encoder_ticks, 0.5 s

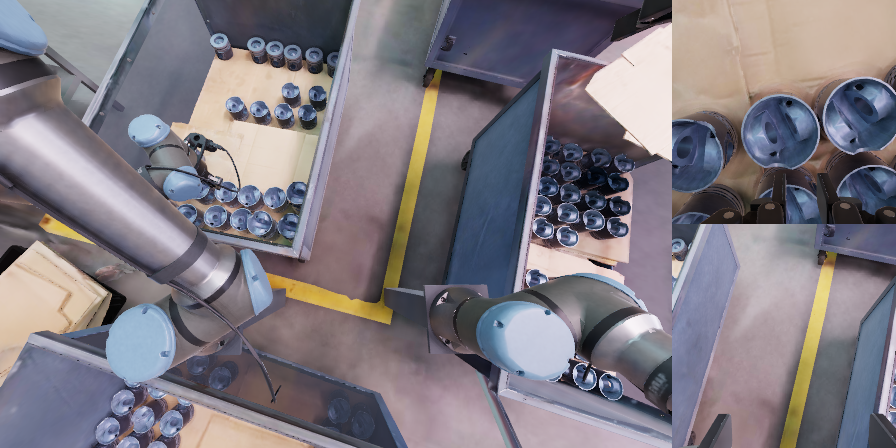R joints -74 -55 -111 -78 84 16, 376 -372 744, 46 1 -89, -2 -100 -2, 87. L joints -58 -126 -135 -9 92 52, 417 419 186, 0 0 -100, -34 -94 0, 23. Camera 100 -1 961, 22 0 -97, 0 -100 0
1209,1422,781,1160,3002,2227,87,1387,609,516,1943,3091,2636,23

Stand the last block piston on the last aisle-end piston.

1209,1422,781,1160,3002,2227,88,1425,495,808,1777,3090,3005,23
